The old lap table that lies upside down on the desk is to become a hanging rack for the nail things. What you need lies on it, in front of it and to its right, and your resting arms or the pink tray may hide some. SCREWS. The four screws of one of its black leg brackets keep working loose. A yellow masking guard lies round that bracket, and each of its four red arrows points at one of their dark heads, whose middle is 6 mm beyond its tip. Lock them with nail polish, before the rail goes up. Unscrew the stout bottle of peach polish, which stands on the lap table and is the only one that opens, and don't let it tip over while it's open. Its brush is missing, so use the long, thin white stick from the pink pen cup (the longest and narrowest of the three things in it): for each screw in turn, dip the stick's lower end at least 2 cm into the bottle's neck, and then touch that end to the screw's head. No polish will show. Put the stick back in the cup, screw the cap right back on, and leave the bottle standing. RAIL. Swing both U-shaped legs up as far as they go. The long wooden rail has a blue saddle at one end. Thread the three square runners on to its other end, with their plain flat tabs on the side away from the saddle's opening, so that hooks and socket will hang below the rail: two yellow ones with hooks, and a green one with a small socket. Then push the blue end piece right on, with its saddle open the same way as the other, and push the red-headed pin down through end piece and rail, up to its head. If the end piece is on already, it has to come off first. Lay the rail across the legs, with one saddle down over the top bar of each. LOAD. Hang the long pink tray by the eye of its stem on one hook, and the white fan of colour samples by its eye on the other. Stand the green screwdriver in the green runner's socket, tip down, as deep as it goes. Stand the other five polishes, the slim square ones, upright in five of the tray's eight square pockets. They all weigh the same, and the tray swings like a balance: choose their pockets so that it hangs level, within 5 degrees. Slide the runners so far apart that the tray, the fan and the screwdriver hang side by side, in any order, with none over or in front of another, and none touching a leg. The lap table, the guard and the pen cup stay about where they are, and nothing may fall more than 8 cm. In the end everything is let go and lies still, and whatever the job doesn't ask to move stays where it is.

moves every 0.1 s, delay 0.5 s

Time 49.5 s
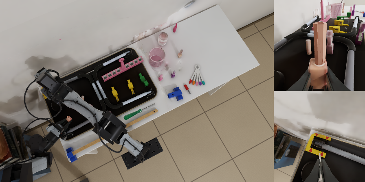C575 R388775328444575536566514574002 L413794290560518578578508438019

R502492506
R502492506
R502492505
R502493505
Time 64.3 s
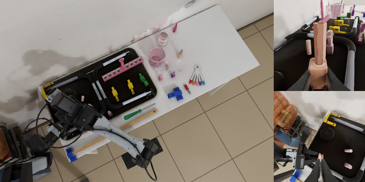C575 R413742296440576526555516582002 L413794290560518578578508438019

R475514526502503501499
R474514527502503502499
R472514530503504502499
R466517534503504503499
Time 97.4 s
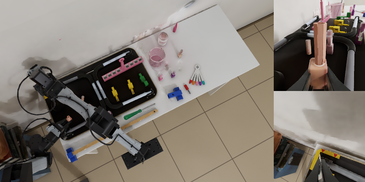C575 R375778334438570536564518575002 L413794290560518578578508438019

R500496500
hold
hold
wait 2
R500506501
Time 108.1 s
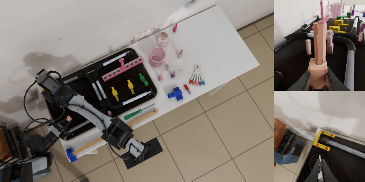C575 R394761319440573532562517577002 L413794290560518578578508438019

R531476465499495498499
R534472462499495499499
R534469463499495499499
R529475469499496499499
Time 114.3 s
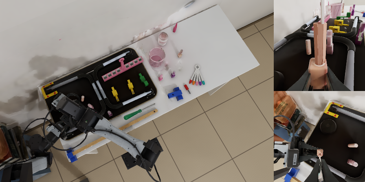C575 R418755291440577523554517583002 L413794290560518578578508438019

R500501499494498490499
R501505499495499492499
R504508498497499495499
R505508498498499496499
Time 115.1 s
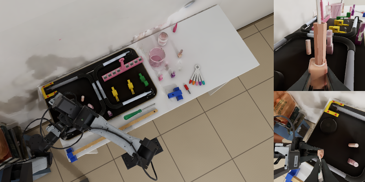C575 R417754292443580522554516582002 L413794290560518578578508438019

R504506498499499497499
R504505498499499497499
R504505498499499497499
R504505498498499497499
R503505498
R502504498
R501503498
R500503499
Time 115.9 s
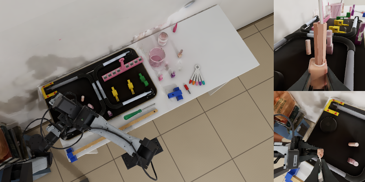C575 R417754292444580521554516583002 L413794290560518578578508438019

R500502499
R500502499
hold
hold
hold
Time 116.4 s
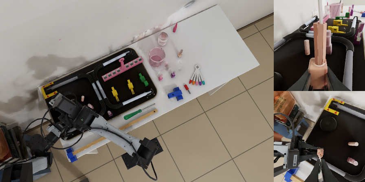C575 R417754292444580521554516583002 L413794289561518577577508437019

R504491500
R507481501
R511472502
R513467502
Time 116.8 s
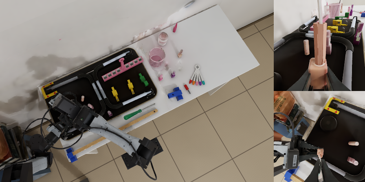C575 R417755292445581520554516583002 L414794289561518577577508437019

R504477509501502501499
R495489517501503501499
R480500530503505503499 L502500498
R471505538505506505499 L503500498
R467504541507506507499 L503499498
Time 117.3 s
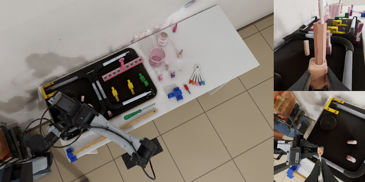C575 R419748292445581519554517583002 L413794290561518577577509437019

R462499545510506510499 L503500498
R460495548511507511499 L503499498
R459494551512508512499 L503499498
R467490542512507511499 L502499498
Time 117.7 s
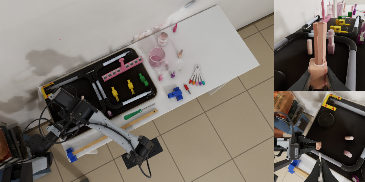C575 R418752296452586516557518580002 L412794290559518579579509439019

R468492542511507511499 L502500498
R466492544511508511499
R462493550511509511499
R461498552511509510499
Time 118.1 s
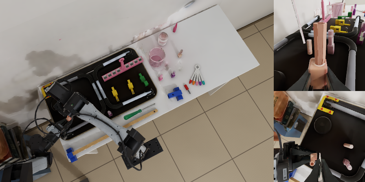C575 R410758305451586518559517579002 L413794290559518578578509439019

R462499552511509510499
R467495547511509510499
R466494547511509510499
R465494548511509510499
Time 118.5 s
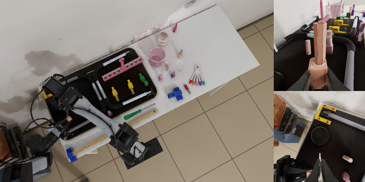C575 R404761312450584521561517578002 L413794290560518578578509438019

R471490541511507510499
R474493539510507509499
R477492537509506508499
R478488534509506509499
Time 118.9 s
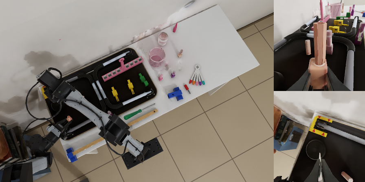C575 R396767322451584524564516575002 L413794290560518578578509438019

R481491531508505507499
R484493528507505506499
R485495526507505507499
R490499521507505506499
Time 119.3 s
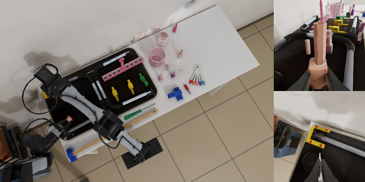C575 R389770329450582528565515574002 L413794290560518578578508438019

R493501517507504505499
R492499517507504506499
R490494518508504507499
R490491519509504508499
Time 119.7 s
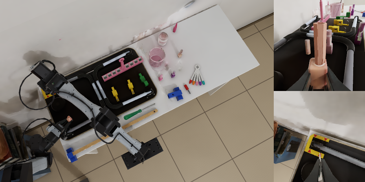C575 R386771334448581529566515574002 L413794290560518578578508438019

R490492518509504508499
R491491517509504508499
R491484518509504508499
R490478518510504509499
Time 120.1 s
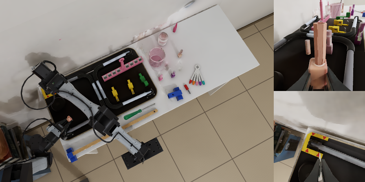C575 R386777334451582528566515573002 L413794290560518578578509438019

R490475518510504509499
R490475518510504509499
R491476518509504509499
R492477516508504508499
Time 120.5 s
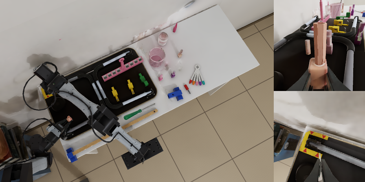C575 R386781334451583527567515573002 L413794290560518578578509438019

R493480513507503507499
R493480513507503507499
R493480512507502507499
R493480512507502507499
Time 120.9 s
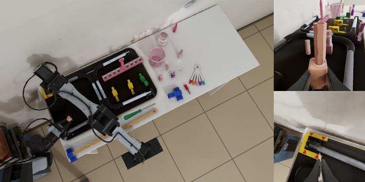C575 R386780335450582529567514573002 L413794290560518578578509438019

R493481512507501506499
R492483511507501506499
R493486511506501505499
R494488509505501505499
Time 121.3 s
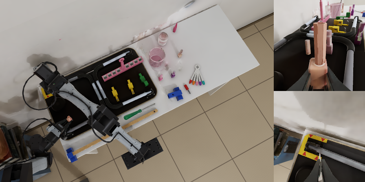C575 R386780335450581530568515572002 L413794290560518578578509438019

R497494505502500502499
R503508492496498497499
R503519484493496494499
R503523482492496493499
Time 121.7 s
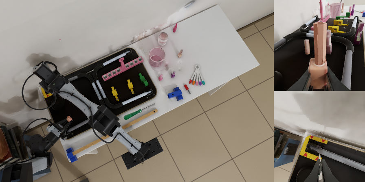C575 R384775339446576537569514571002 L413794290560518578578509438019

R504523484492497493499
R505521486493497493499
R503519488494498494499
R501515491496498496499
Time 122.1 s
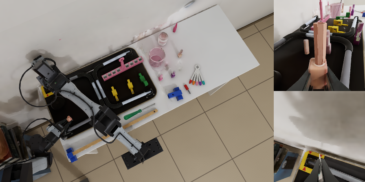C575 R383770343443570543570513571002 L413794290560518578578509438019

R500512494497499497499
R499509498
R500508500
R499507502
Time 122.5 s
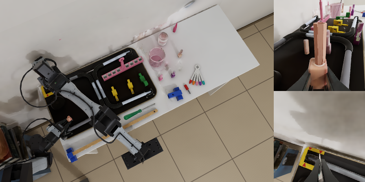C575 R385772340446574539569514571002 L413794290560518578578509438019

R499503502
R499500502
R499497502
R499497502
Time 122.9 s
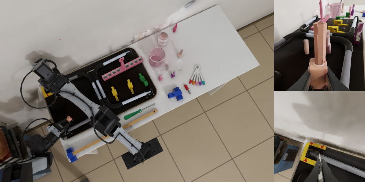C575 R385774339447576537569514571002 L413794290560518578578509438019

R499497502
R499497501
R499497501
R499498501
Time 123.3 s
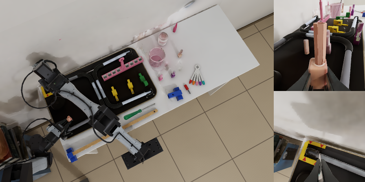C575 R385775339447577536569514571002 L413794290560518578578509438019

R499498501
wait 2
R499501501504500504499
R497504500506501507499
R499503499506501506499
R498487499505501506499
R498480498504500505499
R499480498503500505499
R501481498502500504499
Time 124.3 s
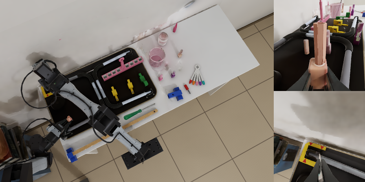C575 R384780339447576537569514571002 L413794290560518578578509438019

R503483497502500503499
R503483498502501503499
R502487499
R500494500
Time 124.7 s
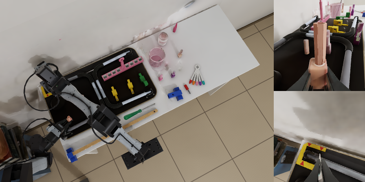C575 R383781339445574539569513571002 L413794290560518578578509438019

R500503500
R500507499
R500507499
R500505500
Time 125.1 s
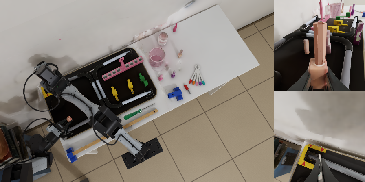C575 R384775339442571541568514572002 L413794290560518578578509438019

R500504500
R501504501
R500504501
R500504501
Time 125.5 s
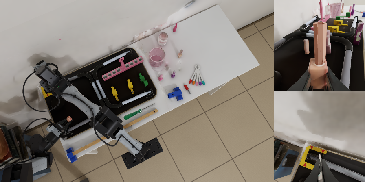C575 R384775339442570541568514572002 L413794290560518578578509438019

R500504501
R500504501
R500506501
R500509502
R501512502
R501514503
R500513503
R500510504
R499509504
R500511503
R500511503
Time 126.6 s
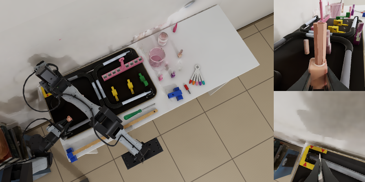C575 R384777338443571541569514571002 L413794290560518578578509438019

R501512503
R501512503
R500512503
R500510503
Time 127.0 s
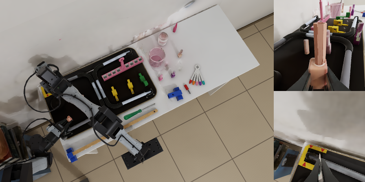C575 R384778339442570541569514571002 L413794290560518578578509438019

R500509503
R500509503
R501509503
R501509503
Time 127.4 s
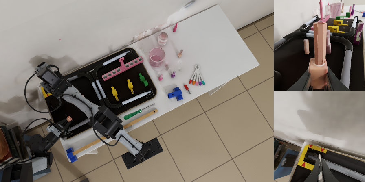C575 R384780339442571541569514571002 L413794290560518578578509438019

R501509502
R501508502
R500506501
R500503501
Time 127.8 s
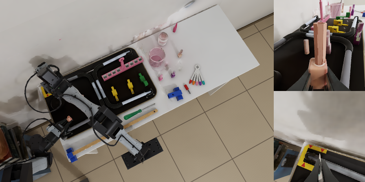C575 R384780339442570541568514571002 L413794290560518578578509438019

R500503500
R501502500
R501502499
hold
